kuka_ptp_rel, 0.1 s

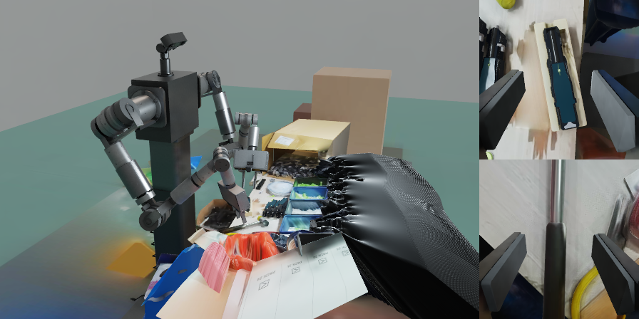R joints 124 -87 -105 -101 23 117 -25, 405 -175 56, 20 21 -96, 76 -65 1, 43. L joints -108 -96 148 -118 -23 104 10, 365 37 106, 7 -47 -88, -99 -14 0, 42. Camera 942 -1679 889, -32 88 -34, 94 34 0

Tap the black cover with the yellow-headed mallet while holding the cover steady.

R: PTP_REL {A1 0.04, A2 -0.02, A3 0.05, A4 -0.17, A5 0.03, A6 0.26, A7 0.06}
R: GRIP(42.5)
L: GRIP(42.4)
